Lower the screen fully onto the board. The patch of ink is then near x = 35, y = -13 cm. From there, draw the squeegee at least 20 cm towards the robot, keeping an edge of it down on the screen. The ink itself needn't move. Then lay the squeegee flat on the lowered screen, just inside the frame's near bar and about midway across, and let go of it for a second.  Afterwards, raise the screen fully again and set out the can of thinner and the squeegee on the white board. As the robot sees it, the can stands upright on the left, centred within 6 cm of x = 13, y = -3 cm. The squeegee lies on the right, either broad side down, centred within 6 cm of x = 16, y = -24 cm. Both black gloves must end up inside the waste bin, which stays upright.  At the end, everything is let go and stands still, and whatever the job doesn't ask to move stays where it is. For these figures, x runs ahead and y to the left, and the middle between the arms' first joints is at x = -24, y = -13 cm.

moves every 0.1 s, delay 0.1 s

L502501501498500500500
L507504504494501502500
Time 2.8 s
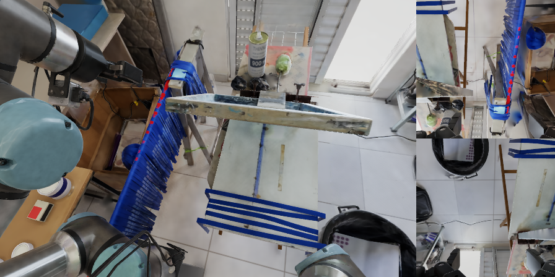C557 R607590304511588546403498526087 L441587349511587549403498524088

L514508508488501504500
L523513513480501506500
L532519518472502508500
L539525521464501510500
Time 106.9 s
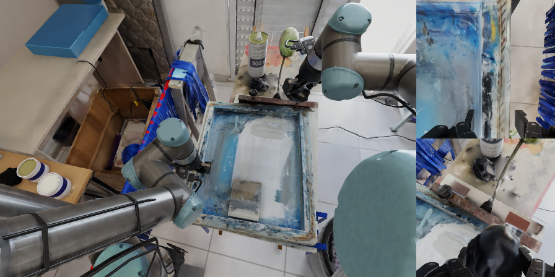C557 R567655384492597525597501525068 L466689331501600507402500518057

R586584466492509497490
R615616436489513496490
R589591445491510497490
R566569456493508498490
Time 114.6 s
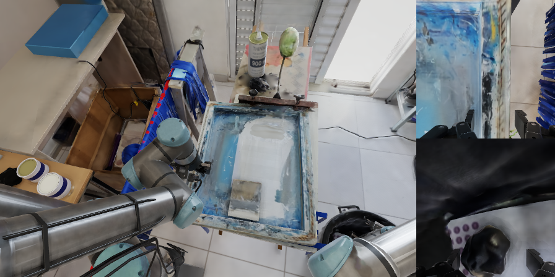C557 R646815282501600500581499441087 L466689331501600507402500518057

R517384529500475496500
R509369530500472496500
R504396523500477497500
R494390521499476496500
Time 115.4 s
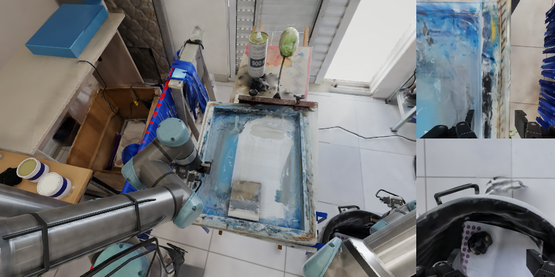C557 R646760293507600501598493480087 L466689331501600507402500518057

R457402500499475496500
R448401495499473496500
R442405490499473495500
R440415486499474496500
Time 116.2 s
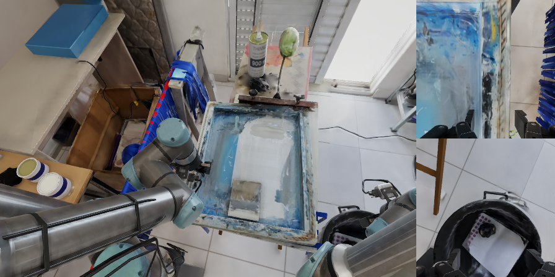C557 R623720289513599504597487518087 L466689331501600507402500518057

R486487495499495499500
R493493497
R497497499
R499498500
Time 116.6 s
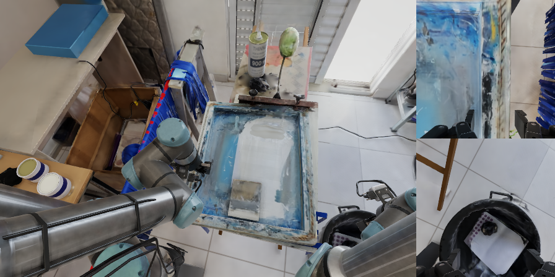C557 R620717288513599503596486523087 L466689331501600507402500518057

hold
R501500503
R504500510500499500500
R509500522501497500500
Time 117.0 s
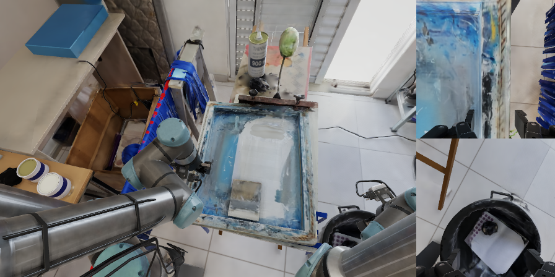C557 R619717288513599503596487523087 L466689331501600507402500518057

R515499539501496500500
R519498557501494500500
R519495576501492500500
R517490594500491501500
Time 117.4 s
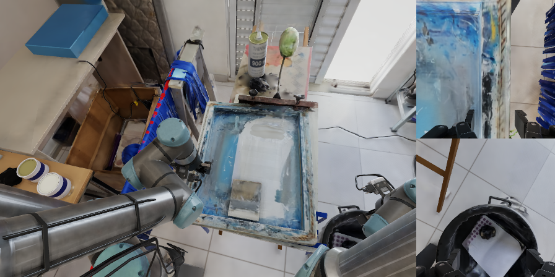C557 R622717297513599504595487527087 L466689331501600507402500518057

R512483610500489501500
R503474625500488501500
R499477600500491500500
R488469609500490500500
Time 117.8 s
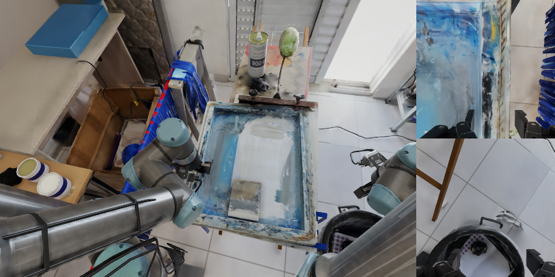C557 R624713323511599505593488536087 L466689331501600507402500518057

R474459617500489500500
R477465594500491500500
R462455606500490500500
R446444613500489501500
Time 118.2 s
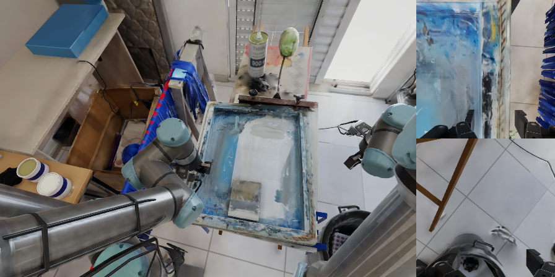C557 R617703350511599505589488544087 L466689331501600507402500518057

R453453591500491501500
R436442598500490501500
R419432598500489500500
R431443578500491500500
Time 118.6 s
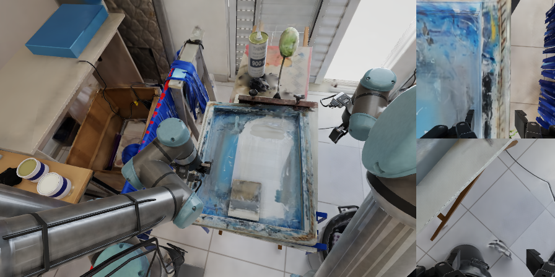C557 R603690374509599506585489552087 L466689331501600507402500518057

R415433579500490500500
R401425574500489500500
R419439557500492500500
R406431554500491500500
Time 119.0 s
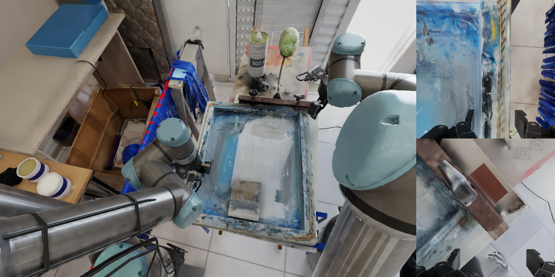C557 R584676389509599506581489558087 L466689331501600507402500518057

R398426546500491500500
R417441535500493500500
R410436529500492500500
R409436522500492500500
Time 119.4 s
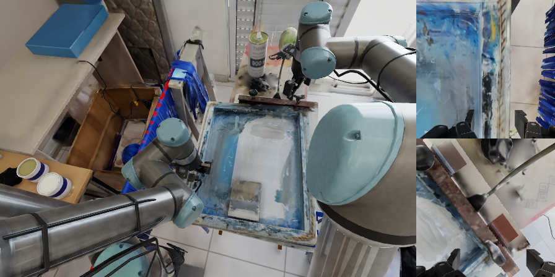C557 R560658399508599506576490564087 L466689331501600507402500518057

R407435517500492500500
R411438512500492500500
R424447507501494500500
R443460504501495501500
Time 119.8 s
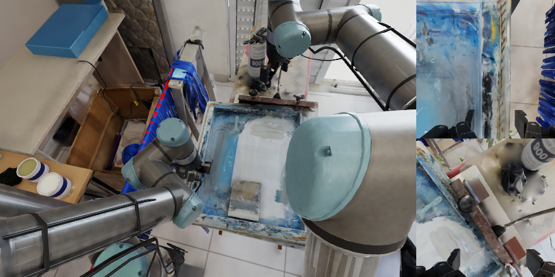C557 R541645402508599506572490569087 L466689331501600507402500518057

R463474502
R479485502
R489492502
R495496503
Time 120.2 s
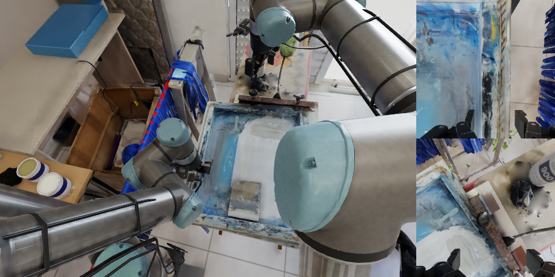C557 R532639402507599507570490571087 L466689331501600507402500518057

R498498503
R499499503
R500500502
hold
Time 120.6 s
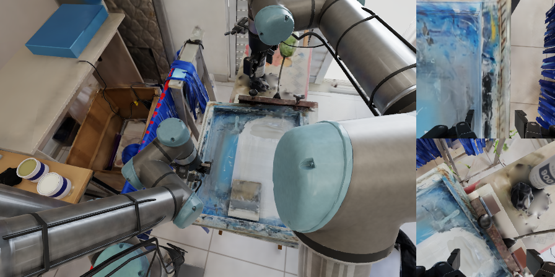C557 R531638402507599507570490571087 L466689331501600507402500518057

hold
R501503505
R502510517
R504521534
R507535553
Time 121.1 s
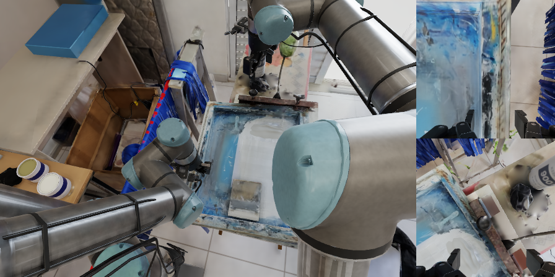C557 R531641406507599508570490570087 L466689331501600507402500518057

R509550568
R512565579
R514578583
R515587580
